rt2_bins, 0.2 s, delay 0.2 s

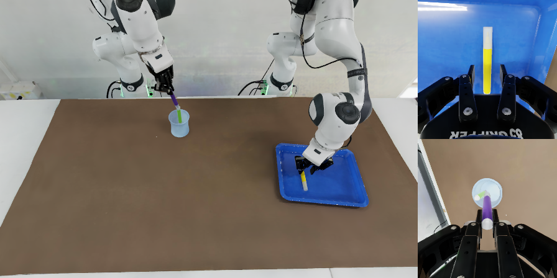R 375 -151 274, -13 17 -98, 96 -25 -16, 16. L 601 374 48, 0 0 -100, -7 -100 0, 42. Camera 1050 -31 878, -59 2 -80, 3 100 1

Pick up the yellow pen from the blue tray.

0 128 128 128 128 129 128 254 128 128 128 128 128 128 134
